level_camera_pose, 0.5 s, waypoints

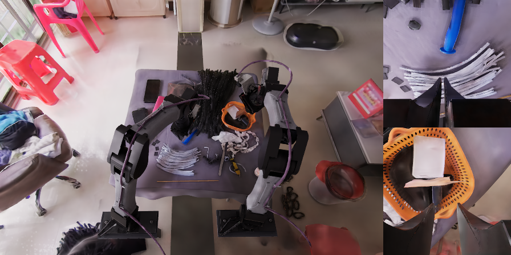R 253 757 547, -24 83 50, 78 -14 61, 29. L -56 811 427, 7 99 15, 89 0 -45, 3. Camera 886, -1 86 51, 100 1 0
R563689387476583550578486561029 L486703357507599515589500455003

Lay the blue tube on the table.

R563689387476583550578486561028 L488703358512598517581501442034
